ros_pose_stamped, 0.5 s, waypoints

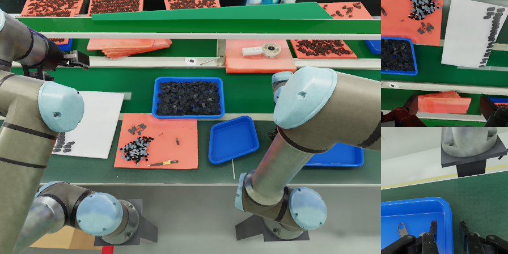R 256 -370 36, -65 -17 -74, 2 97 -24, 34. L 367 371 436, 49 0 -87, -2 100 -2, 87. Camera -109 39 943, 47 -1 -88, -3 -100 0
right_pose: {position: {x: 0.2560, y: -0.3696, z: 0.0361}, orientation: {x: -0.051, y: -0.932, z: 0.111, w: 0.340}}
right_gripper: {position: 0.0344}
left_pose: {position: {x: 0.3672, y: 0.3713, z: 0.4364}, orientation: {x: -0.014, y: 0.967, z: -0.005, w: 0.254}}
left_gripper: {position: 0.0871}

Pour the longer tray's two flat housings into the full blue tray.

right_pose: {position: {x: 0.2560, y: -0.3706, z: 0.0313}, orientation: {x: -0.051, y: -0.932, z: 0.111, w: 0.340}}
right_gripper: {position: 0.0003}
